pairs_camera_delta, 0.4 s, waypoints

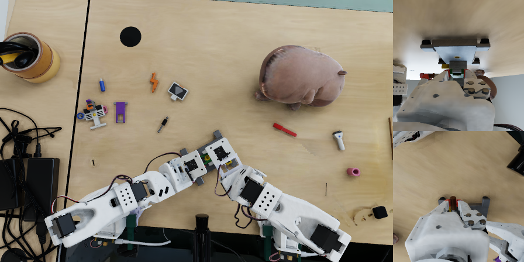R 72 108 608, -8 5 100, -88 47 -9, 9. L 2 69 617, 75 -27 60, -42 -90 12, 21. Camera 669, 0 -12 -99

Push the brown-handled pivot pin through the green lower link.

R: position x=-1 y=-2 z=+1 rotation rx=+0.3 ry=-0.3 rz=+0.4 grip=-9 | L: position x=+0 y=+0 z=+0 grip=-1
